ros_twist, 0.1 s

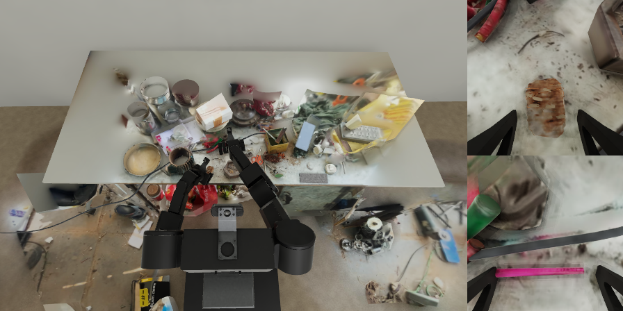R 617 -10 14, 41 7 -91, 16 -99 0, 99. L 459 121 23, 51 -38 -77, -59 -81 0, 62. Camera -106 -18 1293, 47 0 -88, -2 -100 0

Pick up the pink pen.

right_twist: {linear: {x: -0.002, y: -0.006, z: 0.009}, angular: {x: 0.00, y: -0.07, z: 0.00}}
right_gripper: {position: 0.100}
left_twist: {linear: {x: 0.000, y: 0.000, z: 0.000}, angular: {x: 0.00, y: 0.00, z: 0.00}}
left_gripper: {position: 0.061}
